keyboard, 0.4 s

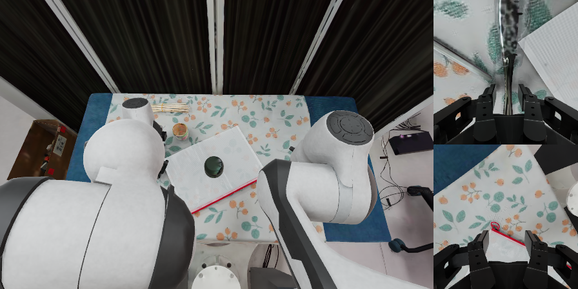R 202 644 168, 0 100 0, -59 0 -81, 50. L -249 842 246, -6 94 -34, 99 0 -17, 32. Camera 864, -1 92 40, 100 1 0

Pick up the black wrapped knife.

R> x1
